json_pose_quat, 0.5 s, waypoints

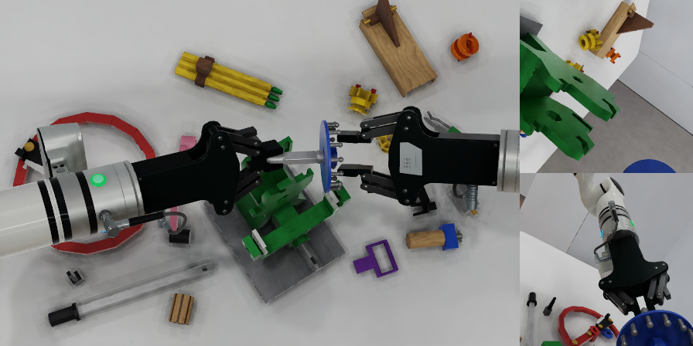R 374 -48 215, 23 93 -27, 84 -5 54, 26. L 381 32 214, 22 -94 -25, 67 -5 74, 8. Camera 165 64 935, 27 -3 -96, -11 -99 0
{"right": {"position": [0.374, -0.048, 0.215], "rotation": [0.217, -0.457, -0.654, -0.562], "gripper": 0.026}, "left": {"position": [0.381, 0.032, 0.214], "rotation": [0.594, 0.709, 0.353, -0.144], "gripper": 0.008}}

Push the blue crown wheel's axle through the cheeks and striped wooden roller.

{"right": {"position": [0.375, -0.041, 0.212], "rotation": [0.218, -0.463, -0.651, -0.560], "gripper": 0.000}, "left": {"position": [0.380, 0.032, 0.214], "gripper": 0.000}}
